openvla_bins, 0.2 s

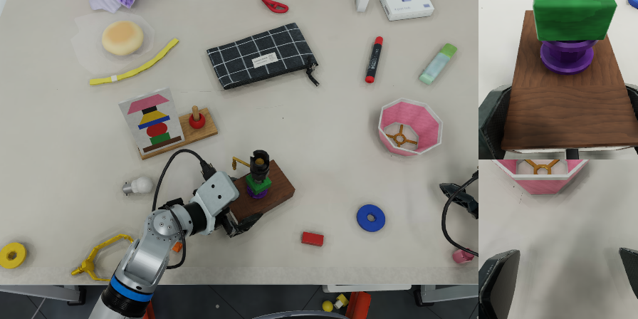R 400 31 674, -28 -31 91, 90 -42 13, 83. L 12 70 672, 76 -21 62, 52 77 -38, 70. Camera 671, 0 -44 -90

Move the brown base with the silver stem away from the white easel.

128 128 128 128 128 128 255 128 128 128 128 128 128 92
